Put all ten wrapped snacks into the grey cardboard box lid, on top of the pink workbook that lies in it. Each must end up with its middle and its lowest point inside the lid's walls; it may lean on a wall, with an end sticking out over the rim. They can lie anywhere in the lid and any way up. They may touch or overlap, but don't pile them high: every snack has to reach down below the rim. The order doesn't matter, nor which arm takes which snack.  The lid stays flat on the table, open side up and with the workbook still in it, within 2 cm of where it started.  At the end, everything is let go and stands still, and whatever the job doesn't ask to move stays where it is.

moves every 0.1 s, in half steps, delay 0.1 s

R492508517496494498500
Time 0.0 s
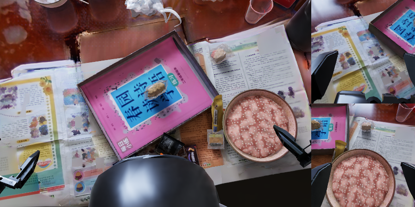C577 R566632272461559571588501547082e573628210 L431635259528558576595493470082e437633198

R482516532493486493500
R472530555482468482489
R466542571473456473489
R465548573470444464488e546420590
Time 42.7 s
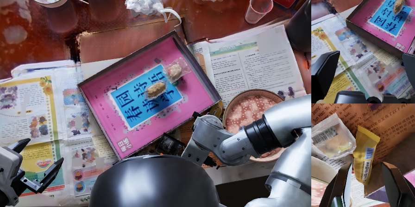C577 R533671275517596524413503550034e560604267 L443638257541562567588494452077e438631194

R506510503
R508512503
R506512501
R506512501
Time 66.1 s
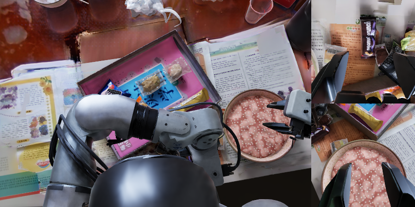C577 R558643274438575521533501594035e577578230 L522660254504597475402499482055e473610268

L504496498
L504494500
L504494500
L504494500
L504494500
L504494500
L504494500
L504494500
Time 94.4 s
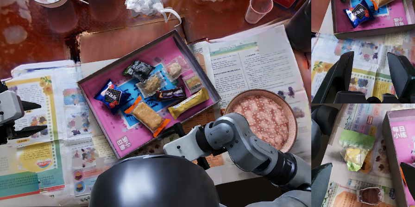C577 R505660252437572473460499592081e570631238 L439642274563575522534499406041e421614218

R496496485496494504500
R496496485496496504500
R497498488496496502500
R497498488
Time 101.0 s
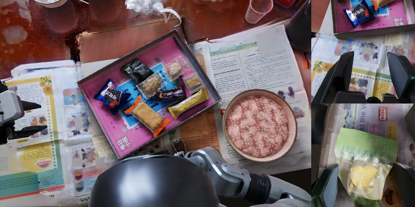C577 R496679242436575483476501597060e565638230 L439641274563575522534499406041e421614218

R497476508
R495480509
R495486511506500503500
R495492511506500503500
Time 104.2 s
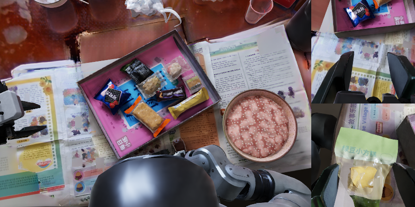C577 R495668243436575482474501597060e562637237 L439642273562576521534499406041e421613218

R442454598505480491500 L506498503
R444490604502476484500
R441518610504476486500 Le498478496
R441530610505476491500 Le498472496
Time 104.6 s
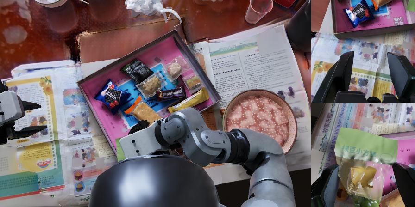C577 R485660259444580478460498592060e549634256 L439642273562575522534499406041e421610217

R459550578505486494500
R478562548502494498500 L502496502
R492552521502498500505
R492534517
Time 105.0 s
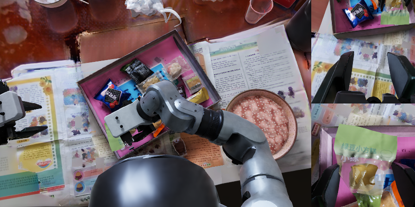C577 R480670270450582473452500588057e542631260 L440642273562575521533499406041e420606217

R494512513506500503516 Le500482500
R494500513504502504518 Le500478500
R494492513504502504510 L526502499502506500500
R492486513 L553504498502514502500
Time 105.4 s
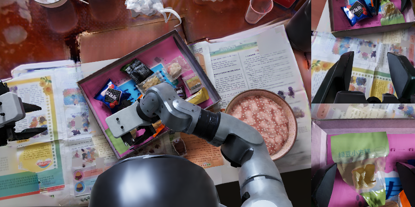C577 R479674270450582472452500588070e541632260 L439642273562576521533498406041e420603218

R502466516 L596512487499540510500
R510444521 L621520478496558516500
R537408526506504505500e543460527 L632528469496574520506
R559384527503508506500e565446526 L626540458490578519506e562400610
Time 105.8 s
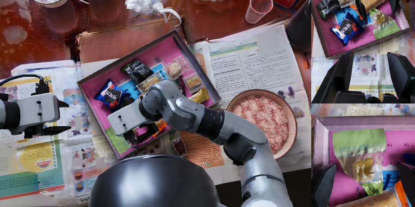C577 R482670272451583474453500588071e544630260 L456641273559580509507506400042e421597224

R597396517501522508500 L618562455486582531505e559438618
R612418505498532514500 L579572427492576537500e548438574
R574446504501522512500 L556566430491556525500e541462545
R519458510507508511500 L515554443486526517500e529484507
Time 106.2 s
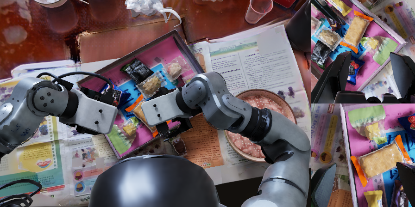C577 R501658273447582479466502594071e560625259 L477642270549587490461512409048e424597238

R490472515507500509500e503484508 L491536471485500506500e516506486
R494482515506502505500e505486507 L497510494e518504486
R496486514506502505500 L500504498e518502486
R497490512504502504500 Le518500486
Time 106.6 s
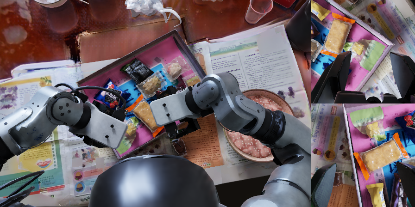C577 R502655273444581480467500594071e563623257 L478648265544588482456504410048e425595241

R497488512506502503500 Le518500486
R496488514506502503500 Le518502486
R496488514506502503500 Le518502486
R496488514506502503500 Le518502486
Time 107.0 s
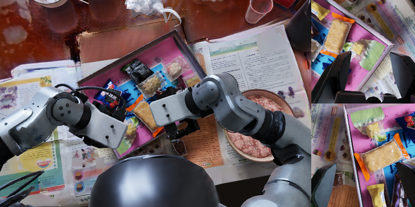C577 R502655273444580480467500594071e563623257 L477648265544588482456504410048e425595241

R496488514506502503500 Le518500486
R498488514506502503500 Le518500486
R496488514 Le518502486
R496488514 Le518502486
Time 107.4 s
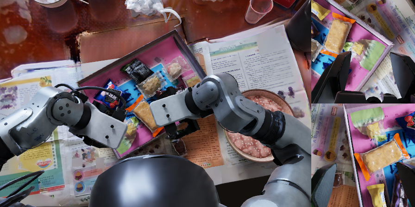C577 R502655273444581480467500594071e563623257 L477648265544588482456504410048e425595241

R496488514 Le518502486
R496488514 Le518500486
R496488514 Le518500486
R499490512 Le518500486
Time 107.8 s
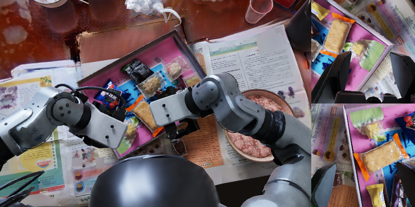C577 R502655273444581481467500594071e563623257 L478648265544588482456504410048e425595241

R499492510 Le518502486
R499494506 Le518502486
R499496506 Le518502486
R500498504 Le518500486
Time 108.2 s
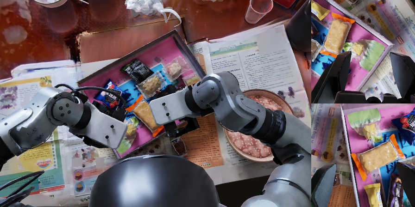C577 R502654274443580482467498594071e563623257 L478648265544588482456504410048e425595241

R500498504 Le518500486
R502498504 Le518502486
R502498504 Le518502486
R500498504 Le518502486
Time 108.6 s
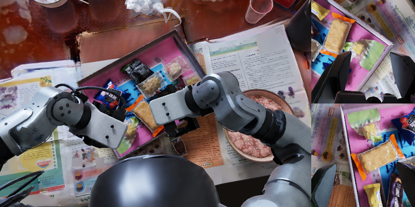C577 R502654274443580482467498594071e563623258 L477648265544588482456504410048e425595241

R500498504 Le518500486
R502498504 Le518500486
R522490505500504502500
R544484505500508502500
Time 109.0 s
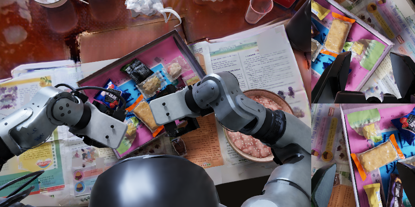C577 R502654274443580482468498595071e564622256 L477648265544588482456504410048e425595241

R582470503500522504500 L522506499
R605458500499532506500 L543510497
R621450502501546510500e582448399 L574520490501514506500
R620444506503550512500e567442389 L592524486501524510500
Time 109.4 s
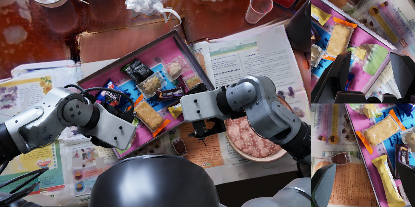C577 R519651274441580490484501599071e574619246 L483650265543589482453505412048e428596246

R621446512507554513500 L592526486508544517500
R623450518511554513500 L575524495511554523500
R630464523511550509500 L564524503519562524500e605518568
R632474523511542507500 L560528505522564523500e605520550
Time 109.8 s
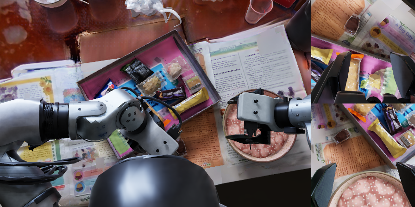C577 R541646273436577508518504598071e583612226 L500654260527593474427502431048e444598262

R607486518510528503500e502482462 L557526509522556517500
R581494511506518499500e505472478 L555522510521548512500
R542494505504508498500 L541518511515532510500
R517492506 L531514510511520505500
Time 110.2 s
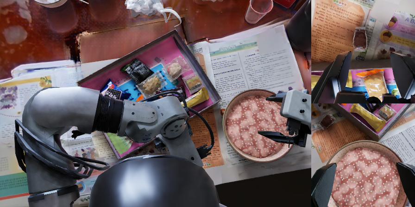C577 R558644274437575521533501594071e583610219 L510659259509597477408500461048e461601269

R508496503 L515506510508508503500
R506498501e502484498 L505502509
R506500501e502484498 L501498508
R504500498 L502498504
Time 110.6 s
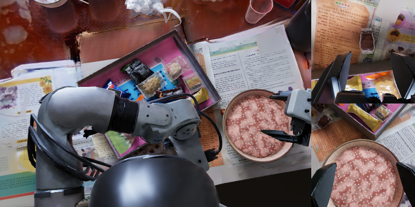C577 R559644275438575522533500594071e583609218 L513660260506598480406499466048e466601269

R504498500 L502498504
R504500498 L500498504
R506500499 L500498504
R506500499 L502498504
R506500499 L502498504
R506500499 L502498504
R506500499 L502498504
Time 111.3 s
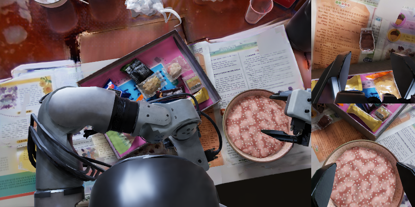C577 R559644275437575523533500594071e583608218 L513660260506598480406499466048e466601269

R504498500 L502498504
L502498504
L502498504
R504498500 L502498504
R504500500 L502498504
L502498504
L500498504
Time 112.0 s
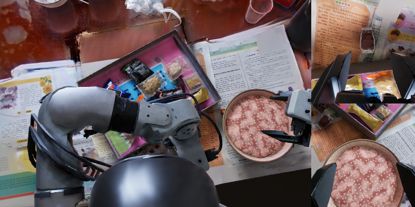C577 R559643275437575522534500594071e583608218 L513660260506598480406499466048e466601269

hold
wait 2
L502518500504496502500
L504540500510492503500
L504558500512490503500
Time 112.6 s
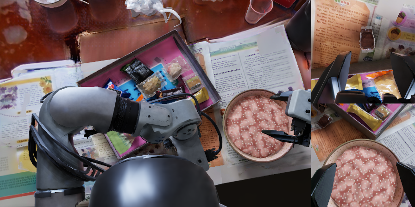C577 R559643275437575523534500594071e583608218 L513662260505598482406499466048e467602269

L502564500510492503500
L502558500506496501500
L500550502
L500534502
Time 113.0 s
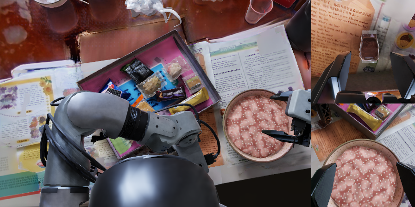C577 R559644275437575523534500594071e583608218 L514672259504599486407499463048e470608269

L500524498
L502514498500500500495
L502508498500500500495
L502504498500500500490
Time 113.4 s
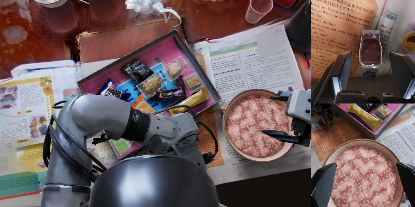C577 R559644275437575522534500594071e583608218 L514676260504599488408499462045e470610269

L500502496500500500490
L500502496500500500490
L500502496498500500490
L500502496498500500490
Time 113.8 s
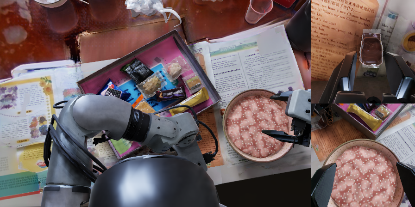C577 R559644275437575522534500594071e583608218 L514676260504599488408499461031e471610269

L500502496498500500490
L500502496498500500490
L500502496498500500490
L501502494498500500490
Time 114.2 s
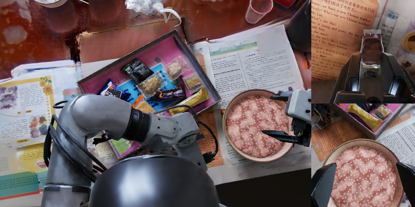C577 R559643275437575522534500594071e583608218 L514676260504599488408499462021e471610269

L501502494500500500495
L500502496500500500495
L500502496498500500495
L500502496498500500505
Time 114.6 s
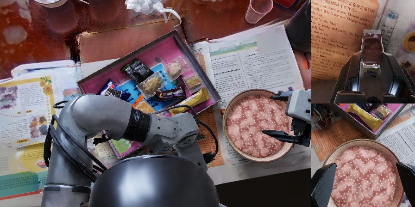C577 R559643275437575522534500594071e583608218 L514676260504599488408499461021e471610269

L500502496
L500502496
L500502496
L500502496
L500502496
L500502496
L500500496498500500514
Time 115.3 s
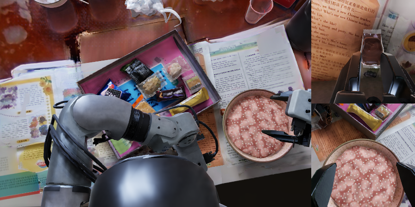C577 R559643275437575523534500594071e583608218 L514676260504599488408499461021e471610269

L500500496500500500513
L501498494500500500508
L503496492
L505496489
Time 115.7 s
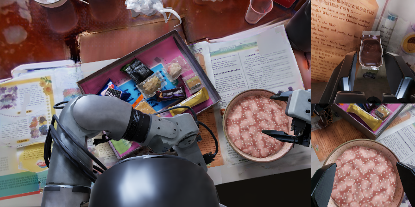C577 R559643275437575523534500594071e583608218 L514676260504599488408499461033e471610268

L508496487
L505498491
L503500494
L502500498498500498495
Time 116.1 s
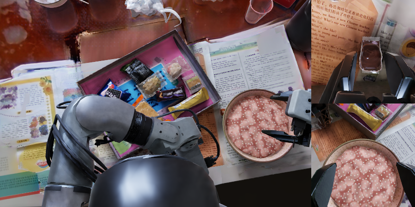C577 R559643275437575523534500594071e583608218 L515676258504599488408499462033e472611268

L500500498498502500495
L500498498500502500490
L500498500500500500490
L500498500500500500490
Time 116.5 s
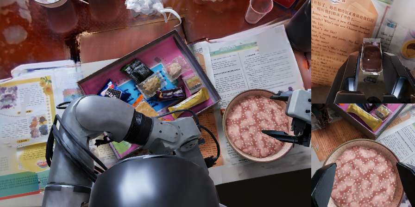C577 R559643275437575523534500594071e583608218 L515676258504599488408499462024e472611268

L500498500500500500490
L500498500500500500490
L500498500500500500495
L500498500500500500495
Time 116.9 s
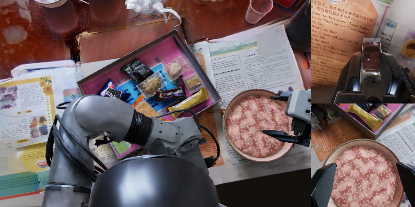C577 R559643275437575523534500594071e583608218 L515676258504599488408499462020e472611268

L500498500500500500495
L500492500500500500505
L500486500
L500478500
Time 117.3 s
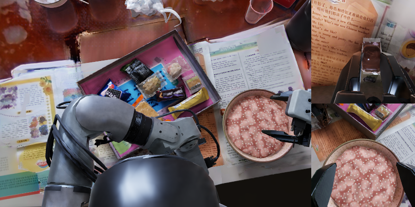C577 R559643275437575523534500594071e583608218 L515676258505599488408500462020e472610268

L500474500
L500482498
L500490498
hold
